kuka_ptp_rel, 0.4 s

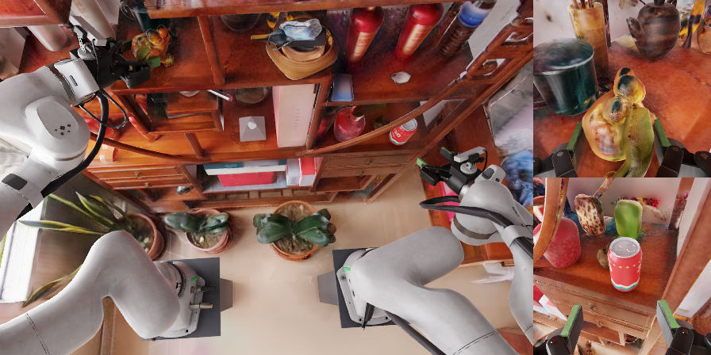R joints 20 -63 -103 -168 -5 168 -96, 338 -529 139, 83 30 -47, 34 -94 0, 83. L joints -54 -57 52 -150 -17 163 67, 518 261 477, 66 -67 -35, -71 -70 -1, 74. Camera -38 1 1122, 32 -1 -95, -6 -100 -1

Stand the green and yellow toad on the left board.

R: GRIP(82.5)
L: PTP_REL {A1 -0.06, A2 0.01, A3 -0.01, A4 -0.01, A5 -0.05, A6 0.03, A7 0.07}
L: GRIP(34.5)
